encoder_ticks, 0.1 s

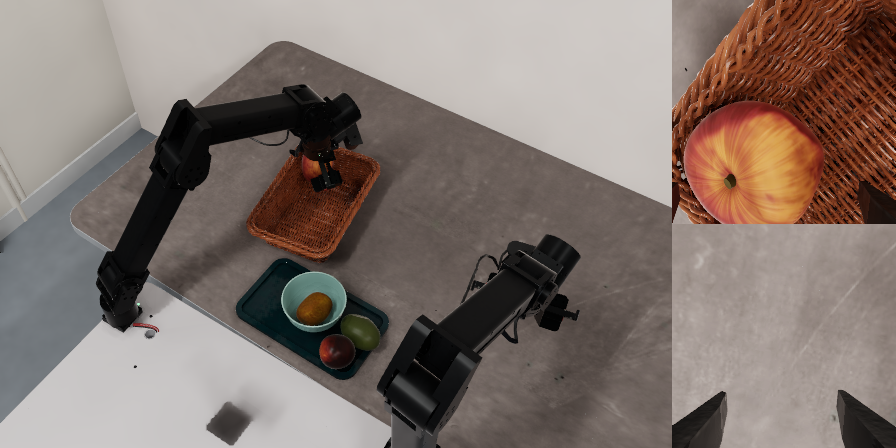R joints -9 83 64 -44 -9 -17, 347 -335 131, 45 9 -89, 18 -98 0, 52. L joints -23 127 111 -57 -21 20, 481 179 83, 35 23 -91, -56 -73 -40, 86. Camera -364 -411 1154, 53 34 -78, 54 -84 0
1945,2991,2774,1546,1942,1850,52,1791,3491,3311,1395,1814,2279,86

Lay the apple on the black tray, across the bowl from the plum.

1945,2991,2774,1546,1942,1850,53,1808,3522,3295,1447,1809,2277,88
